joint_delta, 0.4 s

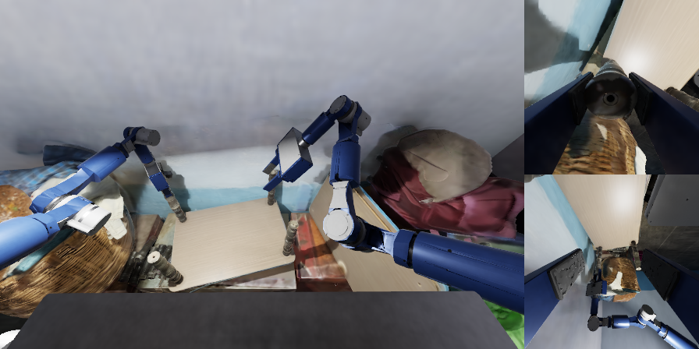R joints -43 124 116 -79 -8 117 91, 536 -19 445, -1 57 -82, -100 -1 1, 73. L joints -144 -78 126 -43 -34 88 40, 640 440 257, 1 1 -100, -80 -59 -1, 39. Torso joints 384. Base. Camera 118 -2 889, 70 0 -71, 0 -100 -1

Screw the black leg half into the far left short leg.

R500500500500500500500501 L500503502496496502514461 B500500500
